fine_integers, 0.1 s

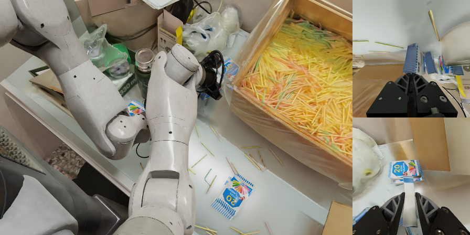R 520 -55 65, 57 -24 -79, -37 -93 1, 23. L 400 -37 75, 86 -25 -45, 28 96 0, 0. Camera 102 -204 776, 32 23 -92, 58 -82 0
52039,-5529,6462,27978,-5295,9639,2319,40000,-3671,7544,2857,20234,-1780,0

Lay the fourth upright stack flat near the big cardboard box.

51861,-5497,7009,28041,-5242,9561,0,40000,-3673,7545,2858,20233,-1781,0
